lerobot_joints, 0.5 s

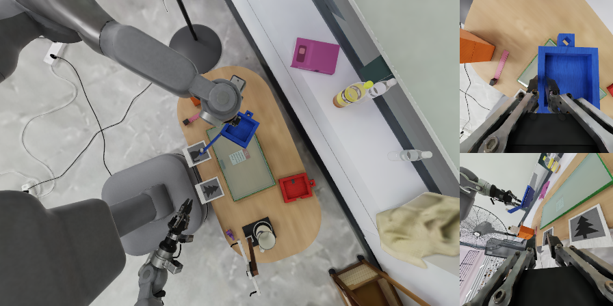R joints -73 41 -45 93 86 42 -22, 191 -31 147, 69 69 -22, 24 -51 -83, 25. L joints 2 -47 51 -91 -145 3 -77, 477 219 184, 11 9 -99, 62 -78 0, 14. Camera 411 54 841, 2 6 -100, 93 -37 0
{"right_j1.pos": -72.6, "right_j2.pos": 40.8, "right_j3.pos": -44.5, "right_j4.pos": 93.4, "right_j5.pos": 85.8, "right_j6.pos": 42.0, "right_j7.pos": -22.3, "right_grip.pos": 28, "left_j1.pos": 2.5, "left_j2.pos": -47.5, "left_j3.pos": 51.5, "left_j4.pos": -90.6, "left_j5.pos": -145.1, "left_j6.pos": 2.8, "left_j7.pos": -76.9, "left_grip.pos": 16}

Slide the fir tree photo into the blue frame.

{"right_j1.pos": -82.9, "right_j2.pos": 56.9, "right_j3.pos": -30.4, "right_j4.pos": 70.9, "right_j5.pos": 106.0, "right_j6.pos": 32.1, "right_j7.pos": -49.7, "right_grip.pos": 29, "left_j1.pos": 2.5, "left_j2.pos": -47.5, "left_j3.pos": 51.5, "left_j4.pos": -90.6, "left_j5.pos": -145.1, "left_j6.pos": 2.8, "left_j7.pos": -76.9, "left_grip.pos": 0}
